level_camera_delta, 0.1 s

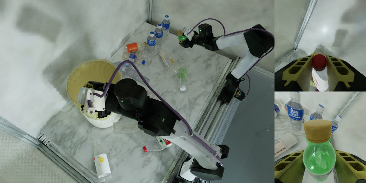R 291 892 938, -62 44 65, 48 -45 75, 56. L -163 502 291, -90 18 41, 23 -59 78, 28. Camera 1029, -1 86 51, 100 1 0

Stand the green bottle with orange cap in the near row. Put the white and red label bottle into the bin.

R540471539499529540493 L466480565492515521493
